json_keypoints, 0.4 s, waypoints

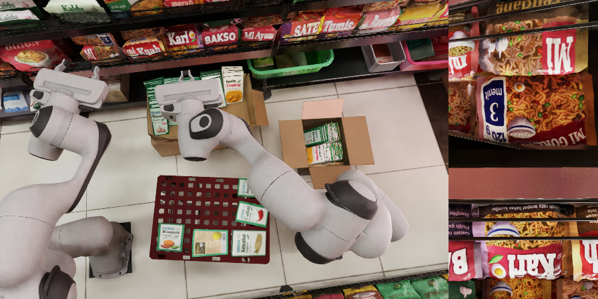R 466 63 454, 100 2 0, -2 100 0, 0. L 486 365 521, 94 -34 0, 34 94 0, 77. Camera -33 -3 1273, 28 -3 -96, -12 -99 0
{"right": {"points": [345.7, 60.6, 454.7, 465.8, 52.6, 454.3, 465.5, 72.6, 454.3]}, "left": {"points": [373.4, 405.9, 521.5, 502.8, 410.3, 521.6, 469.5, 319.1, 521.1]}}

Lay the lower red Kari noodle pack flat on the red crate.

{"right": {"points": [412.7, 63.7, 454.2, 532.8, 55.3, 454.1, 532.5, 75.3, 454.1]}, "left": {"points": [373.5, 405.9, 521.4, 503.0, 410.7, 521.6, 469.4, 318.7, 521.0]}}
